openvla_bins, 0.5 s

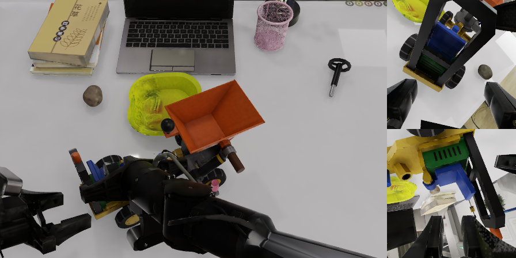R -117 60 626, -52 -18 83, -85 22 -49, 19. L -205 134 646, 73 -12 67, 68 25 -69, 75. Camera 726, 0 -56 -83

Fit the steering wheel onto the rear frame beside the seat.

129 127 128 128 128 128 50 128 128 128 128 128 128 214
